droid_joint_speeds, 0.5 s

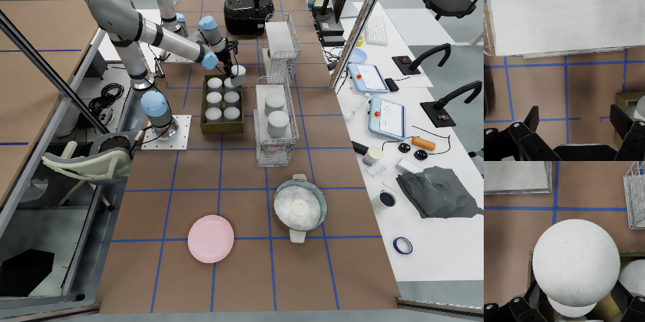R joints 121 -90 129 -149 -100 27, 376 -48 149, 35 1 -94, 3 -100 0, 87. L joints -91 -91 -89 -86 90 0, 518 233 353, 4 0 -100, -3 -100 0, 87. Camera 427 -1134 1008, 0 49 -87, 100 -1 -1

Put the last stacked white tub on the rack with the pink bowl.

[0.00, 0.03, 0.01, -0.03, 0.00, 0.00, 0.00, 0.00, 0.00, 0.00, 0.00, 0.00, 0.00, 0.01]
